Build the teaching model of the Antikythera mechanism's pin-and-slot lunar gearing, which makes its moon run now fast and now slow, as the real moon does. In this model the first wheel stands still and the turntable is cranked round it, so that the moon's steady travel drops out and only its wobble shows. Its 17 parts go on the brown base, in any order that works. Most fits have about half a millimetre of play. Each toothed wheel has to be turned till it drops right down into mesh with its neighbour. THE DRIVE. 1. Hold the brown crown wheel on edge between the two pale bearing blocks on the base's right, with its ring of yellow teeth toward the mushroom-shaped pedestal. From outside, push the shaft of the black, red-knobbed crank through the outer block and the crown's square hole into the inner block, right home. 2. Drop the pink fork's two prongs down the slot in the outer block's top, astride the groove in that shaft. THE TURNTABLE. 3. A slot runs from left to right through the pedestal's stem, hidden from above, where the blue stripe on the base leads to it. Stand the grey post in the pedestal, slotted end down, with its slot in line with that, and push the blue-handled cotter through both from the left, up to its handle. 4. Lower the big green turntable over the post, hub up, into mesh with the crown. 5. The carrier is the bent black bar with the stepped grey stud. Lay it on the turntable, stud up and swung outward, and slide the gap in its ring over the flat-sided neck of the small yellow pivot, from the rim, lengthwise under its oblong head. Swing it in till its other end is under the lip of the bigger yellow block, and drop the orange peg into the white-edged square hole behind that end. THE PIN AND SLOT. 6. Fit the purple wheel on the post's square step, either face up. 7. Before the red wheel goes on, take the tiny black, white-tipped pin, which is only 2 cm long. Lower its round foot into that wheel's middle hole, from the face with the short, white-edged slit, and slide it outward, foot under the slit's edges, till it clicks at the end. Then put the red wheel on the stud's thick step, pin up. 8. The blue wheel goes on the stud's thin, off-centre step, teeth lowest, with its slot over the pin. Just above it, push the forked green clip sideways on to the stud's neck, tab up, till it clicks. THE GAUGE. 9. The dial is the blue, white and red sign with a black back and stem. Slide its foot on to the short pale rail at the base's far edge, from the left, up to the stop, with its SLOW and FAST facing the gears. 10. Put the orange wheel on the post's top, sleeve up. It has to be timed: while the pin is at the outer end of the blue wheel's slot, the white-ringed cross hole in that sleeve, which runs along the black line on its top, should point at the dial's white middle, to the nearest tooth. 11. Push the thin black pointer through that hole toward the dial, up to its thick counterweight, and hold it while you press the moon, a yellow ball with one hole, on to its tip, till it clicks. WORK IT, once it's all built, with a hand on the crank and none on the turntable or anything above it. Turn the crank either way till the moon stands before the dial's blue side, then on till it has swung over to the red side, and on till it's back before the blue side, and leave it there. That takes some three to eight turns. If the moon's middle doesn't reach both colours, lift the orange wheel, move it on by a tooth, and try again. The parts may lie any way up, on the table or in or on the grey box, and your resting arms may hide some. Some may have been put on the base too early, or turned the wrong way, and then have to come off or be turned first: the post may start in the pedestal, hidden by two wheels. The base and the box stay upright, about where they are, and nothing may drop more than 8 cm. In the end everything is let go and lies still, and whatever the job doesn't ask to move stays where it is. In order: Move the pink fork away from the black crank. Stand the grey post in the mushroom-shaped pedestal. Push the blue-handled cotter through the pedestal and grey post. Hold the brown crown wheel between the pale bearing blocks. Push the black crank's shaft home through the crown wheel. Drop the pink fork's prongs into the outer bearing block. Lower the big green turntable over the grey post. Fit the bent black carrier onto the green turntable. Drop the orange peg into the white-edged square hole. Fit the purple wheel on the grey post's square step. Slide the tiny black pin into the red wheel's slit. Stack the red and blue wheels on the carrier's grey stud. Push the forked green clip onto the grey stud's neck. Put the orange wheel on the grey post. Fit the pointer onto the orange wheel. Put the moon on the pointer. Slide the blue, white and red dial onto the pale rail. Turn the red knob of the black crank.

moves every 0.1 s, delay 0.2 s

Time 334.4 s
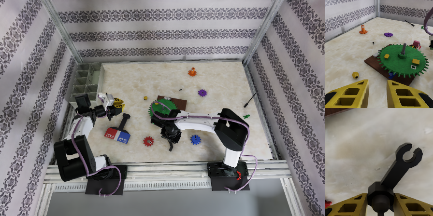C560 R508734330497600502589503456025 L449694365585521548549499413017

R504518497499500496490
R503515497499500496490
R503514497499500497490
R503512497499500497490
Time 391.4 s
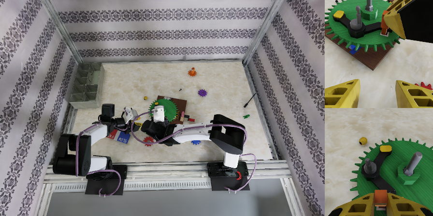C560 R490715359484549586598499519011 L469720352583547530539491408036

R502504499
R502503499
R502503499
R502503499
R502503500
R502503499
R501500499500501498490
R500496499
R501495499
R502495500
R502495500
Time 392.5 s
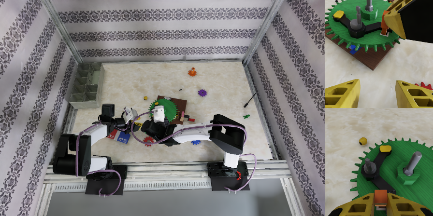C560 R490715359484549586598499518011 L469720352583547530539491408036

R501496500
R501496500
R501496500
R501496500
R500495500
R498493502
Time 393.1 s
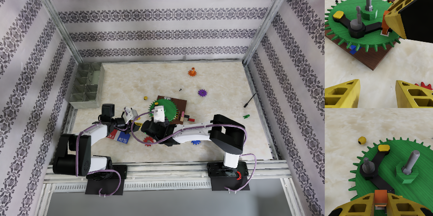C560 R491716359486550585598496518011 L469720352583547530539491408036

R497492502501501503490
R497492502501501503490
R497493502501501503490
R498494502
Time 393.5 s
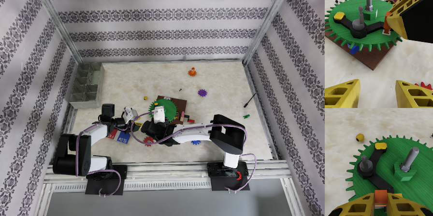C560 R491716358486551585598496518011 L469720352583547530539491408036

R498494502
R498494502
R498495502
R498495502
R498495501
R498495501
R498496501
R499496501
R498496501
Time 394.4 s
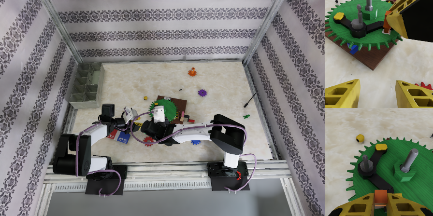C560 R491716359486551585598496518011 L469720352583547530539491408036

R498496501
R499497501
R499498501
hold
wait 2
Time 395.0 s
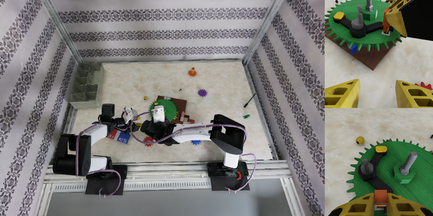C560 R491715359487550586598497517011 L469720352583547530539491408036

hold
hold
hold
R501501499499496500490
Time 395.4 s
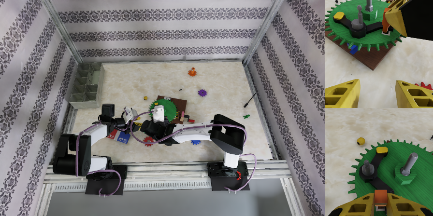C560 R491714359486549586598498517011 L469720352583547530539491408036

R502500499499493500490
R502502498499493499490
R502505498498495498490
R501508499498496498490
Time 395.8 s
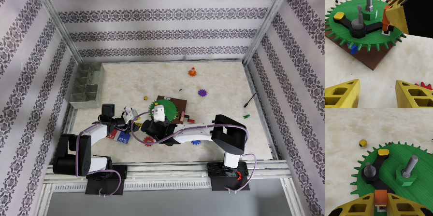C560 R490713359483548586598499520011 L469720352583547530539491408036

R503510499497497497490
R503510499497497497490
R503508499498498497490
R502506499
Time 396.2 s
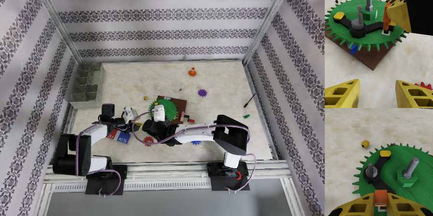C560 R490713359481549585598499522011 L469720352583547530539491408036

R501503499
hold
hold
hold
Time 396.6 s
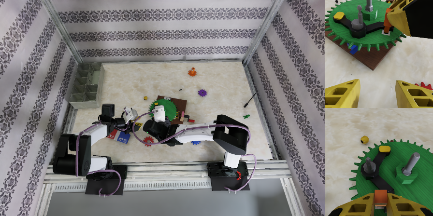C560 R491715358481550585597497523011 L469720352583547530539491408036

R501500501
R502501501500502500490
R502502501
R502503501
R502503501
R502504501
R501505501
R502505501
R502505501
R502506501
R502505501
R501505500
R501505500
R501505500
R501505500
R501505500
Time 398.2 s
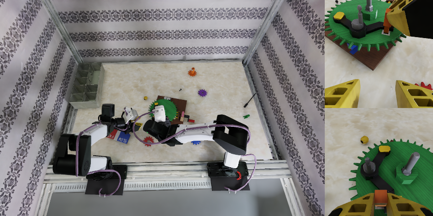C560 R491715359481550585597499523011 L469720352583547530539491408036

R501504500
R501502500
hold
hold
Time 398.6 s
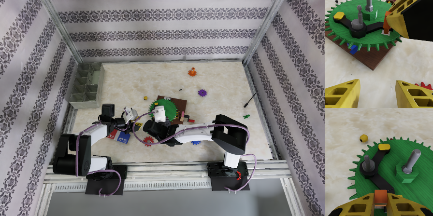C560 R491716359482550584598498522011 L469720352583547530539491408036

hold
R500501500
R499503499
R499504499
R499504498
R500503499
R500502499
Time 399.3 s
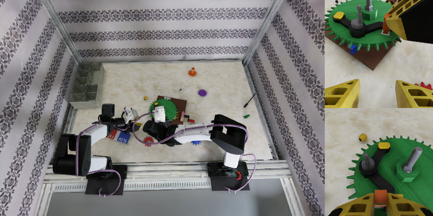C560 R491717359483550585598498521011 L469720352583547530539491408036

R500502499
R500502499
R500502499
R500502499
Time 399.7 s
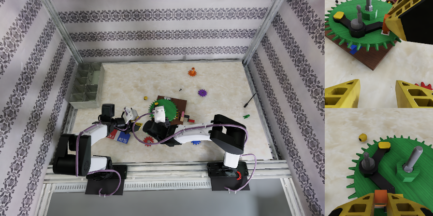C560 R491717359482550585598498521011 L469720352583547530539491408036

R501502499
R501502500
R501502500
hold
hold
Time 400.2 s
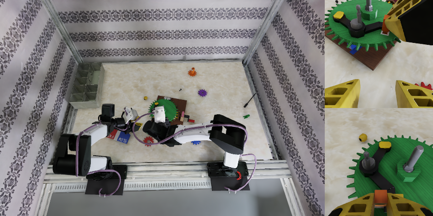C560 R491717359482550585598498521011 L469720352583547530539491408036

hold
R501500500500500500514
R500500500500500500510
R500500500500500500507
R498499500
R500495494
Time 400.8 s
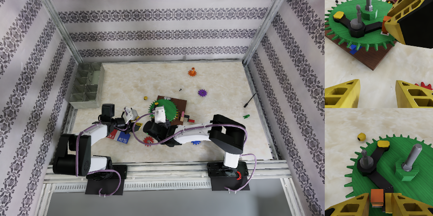C560 R491718359483550585598497521021 L469720352583547530539491408036

R502493488500500501500
R504491485
R504490486499501500500
R503484484499500501500
R502479480499499502500
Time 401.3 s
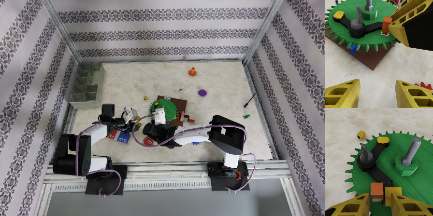C560 R492718356484549585598496520021 L469720352583547530539491408036

R500477483500498503500
R499478489501499504500
R501483496501500503500
R501486498
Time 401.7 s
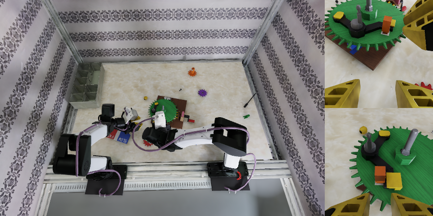C560 R492717352483550585598496522021 L469720352583547530539491408036

R501486498
R500486498
R499487498500500503500
R499490498
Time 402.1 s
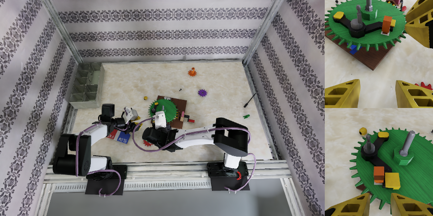C560 R493715352484550585598496521021 L469720352583547530539491408036

R498495499
R497497500
R497498501
R497497501
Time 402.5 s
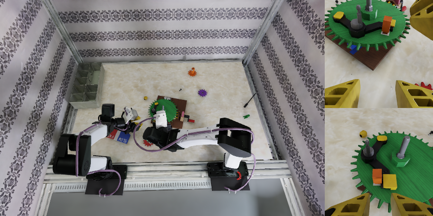C560 R493714351483550585598497521021 L469720352583547530539491408036

R497497501
R497498500
hold
hold
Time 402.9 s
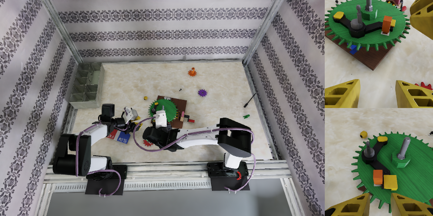C560 R493713351483550585598498521021 L469720352583547530539491408036

hold
hold
R503493510496498494540
R507485519492497488540
R512471530489496485536
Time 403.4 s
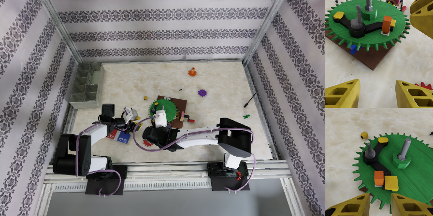C560 R492713351483550585598497521039 L469720352583547530539491408036

R521463537487496483516
R531460534486495482508
R535462527485494482500
R541466520483492482500
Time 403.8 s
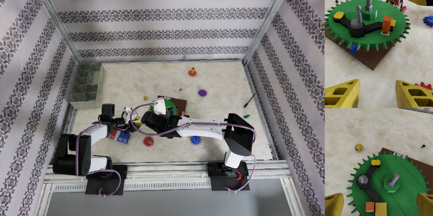C560 R495698364489557582597490520075 L469720352583547530539491408036

R544469516481491483500
R545478511481490484500
R543486508481490485500
R539494504481489487500
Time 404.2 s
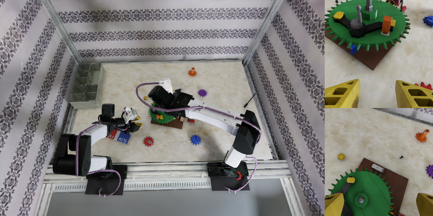C560 R508681375495567574595480524075 L469720352583547530539491408036

R536501508481489489500
R536507513480489491500
R533511514481490493500
R528522518481490494500
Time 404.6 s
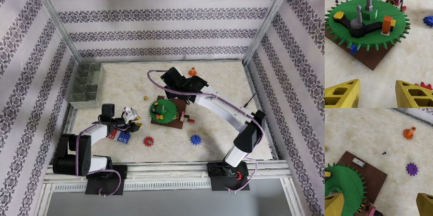C560 R520676379498575566592476530075 L469720352583547530539491408036

R522535521481490495500
R519542523481490496500
R517545524483491498500
R514544524485491501500
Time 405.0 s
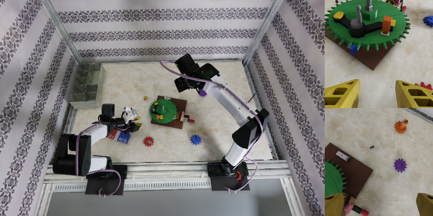C560 R531679387501583556590475535075 L469720352583547530539491408036

R512543525486492502500
R511546526487492503500
R510548527489492504500
R510547526490492505500
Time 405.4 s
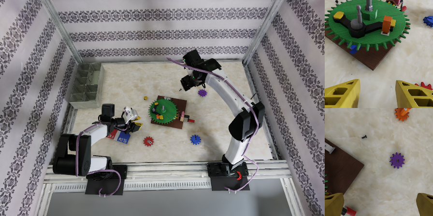C560 R539689394502590544589478540075 L469720352583547530539491408036

R512548525491492506500
R514552523490493506500
R514556521490493507500
R516558517489493507500
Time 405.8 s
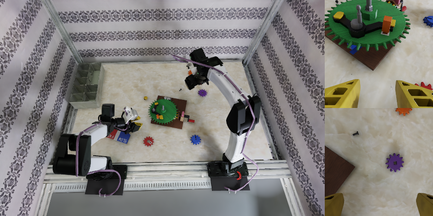C560 R545698401500592539588482544075 L469720352583547530539491408036

R517559514490493508500
R517557513490493508500
R509546509492493507500
R508543507493494507500
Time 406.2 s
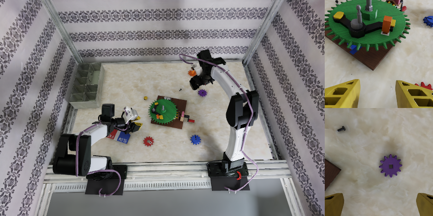C560 R553710406497595532588488546075 L469720352583547530539491408036

R506540505494494507500
R509541504493496508500
R511542503492497507500
R507540500493497507500
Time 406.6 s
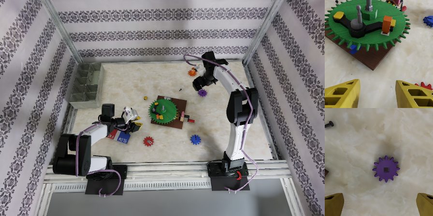C560 R557715409494595530587491548075 L469720352583547530539491408036

R504536498493496506500
R502533498494496506500
R502532498494497506500
R503533498494498506500
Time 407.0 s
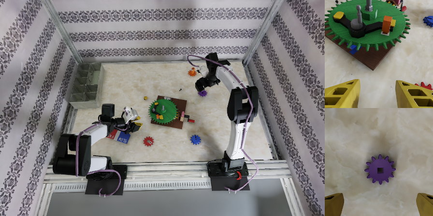C560 R560719410493596527587493549075 L469720352583547530539491408036

R504533497494498506500
R504534496493498506500
R502532495493498506500
R500530495494498506500
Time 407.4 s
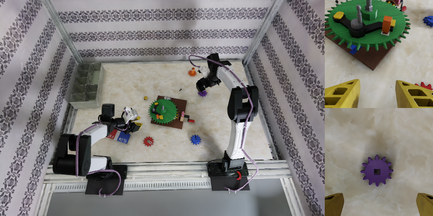C560 R563722411492596527587494548075 L469720352583547530539491408036

R498527495494497505500
R497526495494497505500
R497526495494497505500
R497526495494498505500
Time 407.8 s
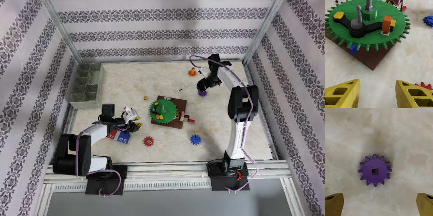C560 R563723411491596526587495549075 L469720352583547530539491408036

R498522495495498505500
R499514496497499504500
R498504499
R498499501
